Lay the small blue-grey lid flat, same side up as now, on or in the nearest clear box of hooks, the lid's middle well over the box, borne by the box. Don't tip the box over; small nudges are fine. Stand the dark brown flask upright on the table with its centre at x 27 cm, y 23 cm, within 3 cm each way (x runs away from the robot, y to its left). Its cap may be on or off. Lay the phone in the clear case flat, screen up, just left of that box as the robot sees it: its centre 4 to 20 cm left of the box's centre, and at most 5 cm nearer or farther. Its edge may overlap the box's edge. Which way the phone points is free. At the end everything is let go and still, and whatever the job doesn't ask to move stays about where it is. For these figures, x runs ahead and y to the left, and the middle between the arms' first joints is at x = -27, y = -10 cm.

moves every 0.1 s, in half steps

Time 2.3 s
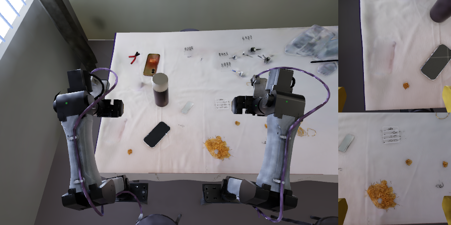C563 R575663338501588548600501496093 L438663337502589545600500495093

L516516512510502501500
L531530524522506499500
L547542536534508498500
L553532550548508498500
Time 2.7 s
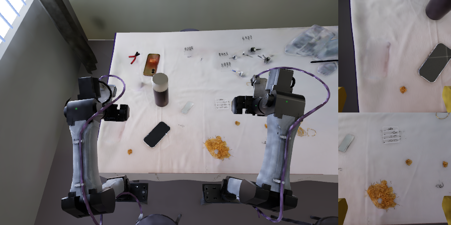C563 R575663338501588548600501496093 L444673338505588548600499491093

L541510555548504498500
L542506563552504495500
L544506571554504495500
L540508559548504496500
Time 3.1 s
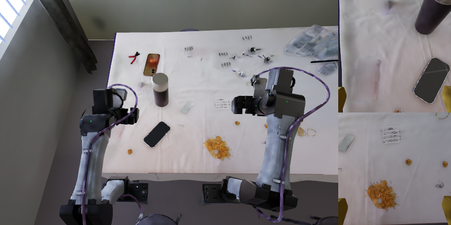C563 R575663338501588548600501496093 L452681344510578561599499485093

L542504561552504493500
L545500567558502493500
L540496557551502491500
L544492561553504491500
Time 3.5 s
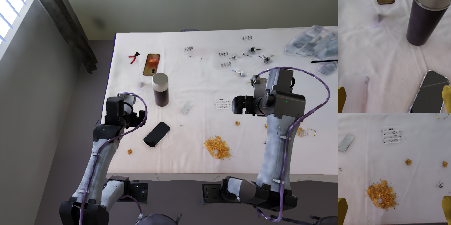C563 R575663338501588548600501496093 L459690349515568572598499480093

L545488567559502488500
L542486559553502489500
L544488559555504487500
L547486566559504486500
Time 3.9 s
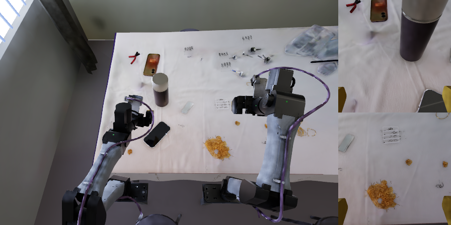C563 R575663338501588548600501496093 L466696355521553582597500476093

L544490557553504487500
L545486553551504485500
L539468553555502485500
L539466549552502483500
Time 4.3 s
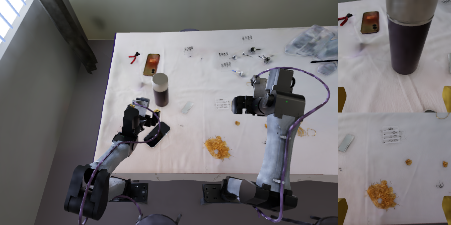C563 R575663338501588548600501496093 L473704361526541587596501471093

L533468540547502486500
L527458535545502486500
L522454529541500487500
L517460522535500487500
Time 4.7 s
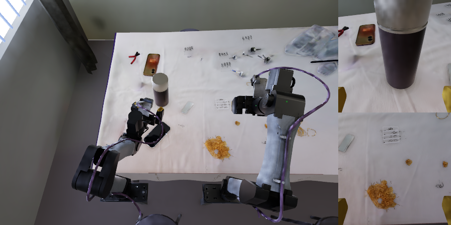C563 R575663338501588548600501496093 L476706365529530591595501470093

L516466516529500488500
L514472512525500489500
L514476512523500491500
L513480510523500491500
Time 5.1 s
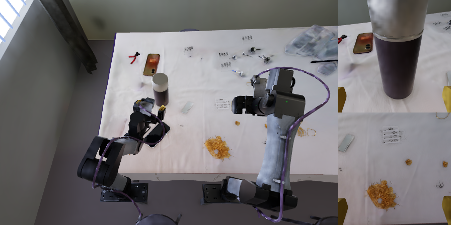C563 R575663338501588548600501496093 L479705368531521593595501468093

L511480507519500491500
L506476503517500492500
L502470502515498494500
L502476500511498494500
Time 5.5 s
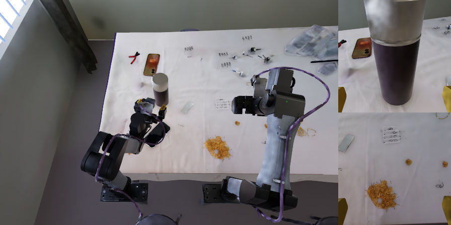C563 R575663338501588548600501496093 L480705369531517593595501468093

L502482500507498495500
L502486498507498495500
L500488498505498495500
L500492500
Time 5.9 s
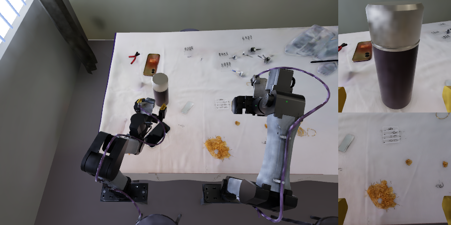C563 R575663338501588548600501496093 L480703368531513594595500469093

hold
hold
hold
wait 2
L509506519506502499500
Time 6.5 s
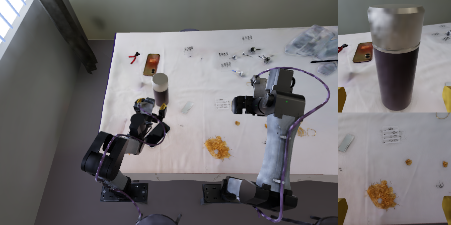C563 R575663338501588548600501496093 L480703369531513594595500469093

L517510540512502496500
L526510563518502496500
L532484576525502493500
L526456559527500492500
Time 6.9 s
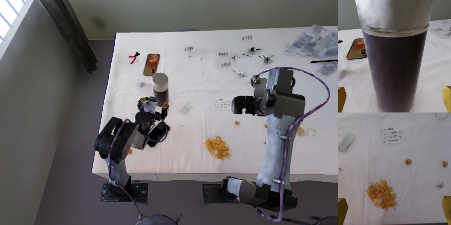C563 R575663338501588548600501496093 L483711377531512594595500469093

L521450552523500493500
L516458548518500496500
L515472551512500496500
L512484545506500499500
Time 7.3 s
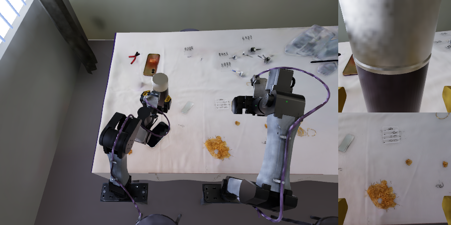C563 R575663338501588548600501496093 L486706383531504595595500469093

L511488537
L509492535
L508500527
L505506526
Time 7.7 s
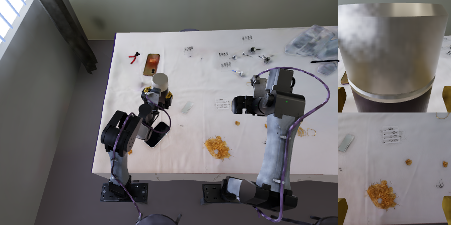C563 R575663338501588548600501496093 L487704387531500595595500469093

L505508526
L508508529
L508508529
L505510524
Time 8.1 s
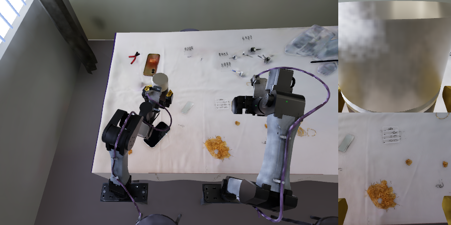C563 R575663338501588548600501496093 L488704389531500595595500469093

L502510518494500503500
L502508514
L502508512
L502506512
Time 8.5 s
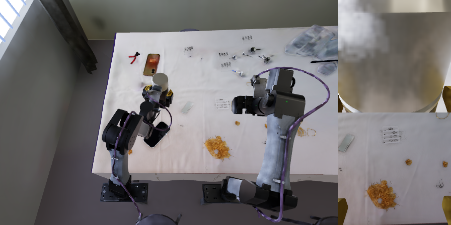C563 R575663338501588548600501496093 L488705390531501595595500469093

L502506512
L501506510
L499506506
L498506502
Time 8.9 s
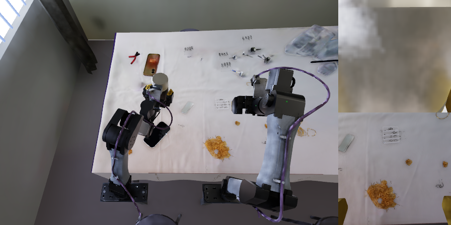C563 R575663338501588548600501496093 L489705391531502595595500469093

hold
hold
hold
hold
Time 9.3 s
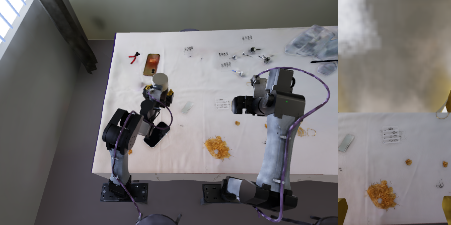C563 R575663338501588548600501496093 L489706391531503595595500469093

L502498500502500500474
L502498500502500500474
L502498500502500500486
L500498500502502500489
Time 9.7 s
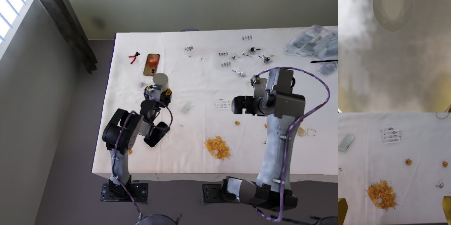C563 R575663338501588548600501496093 L488706391531503595595500469079

L500498500502502500489
L500498500502500500489
L504470501512502496490
L504444503520502495490
L503402508531500490490
L505360507543502486490
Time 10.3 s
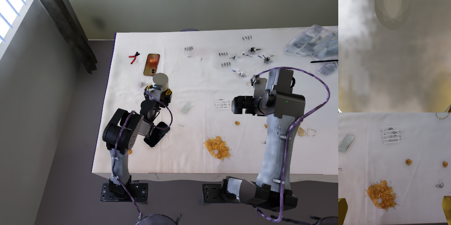C563 R575663338501588548600501496093 L488706391531503595595500469079

L485326512543498486490
L483326508543496486490
L486330502545498486490
L490332499547498486490
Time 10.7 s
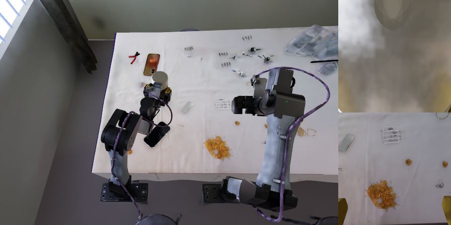C563 R575663338501588548600501496093 L488704393530505595595500470079

L494338499547500486490
L494338499547500486490
L494336499549500486490
L494340497547500486490
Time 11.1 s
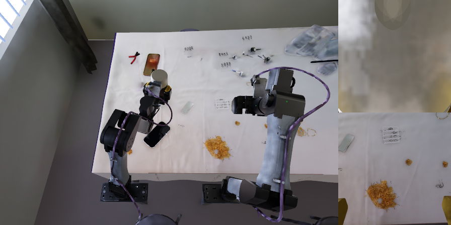C563 R575663338501588548600501496093 L487700394530501596596500470079

L475324495543496488490
L477356493535496491490
L454396500526492495490
L435446510514486498490
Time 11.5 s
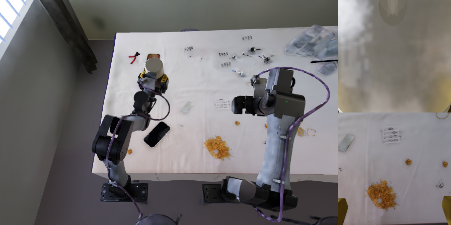C563 R575663338501588548600501496093 L482679394526485595596500474079

L419484515504484499490
L439494510502486500490
L443492509504488499490
L441488510506488499490
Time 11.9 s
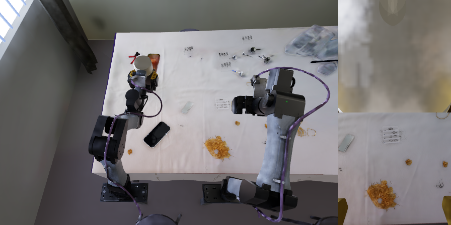C563 R575663338501588548600501496093 L470680397517486598598500483079

L427486514506486499490
L441486510506488499490
L437486512506486499490
L437488514506486499490
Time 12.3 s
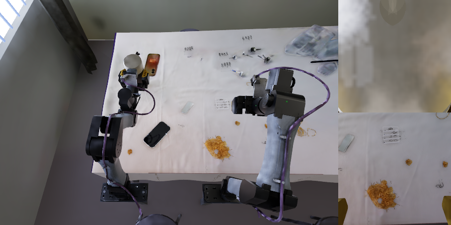C563 R575663338501588548600501496093 L459679399510486599600500490079

L428490519506484499490
L444492515506488499490
L438500518504486499490
L436512520500486500490
